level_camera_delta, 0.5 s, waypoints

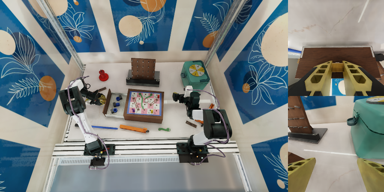R 270 883 532, -21 42 88, 98 13 17, 93. L -306 914 478, 72 69 -7, 10 -1 100, 21. Camera 973, -1 87 50, 100 1 0

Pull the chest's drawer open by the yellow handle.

R500500500500500500500 L498500498499500499519
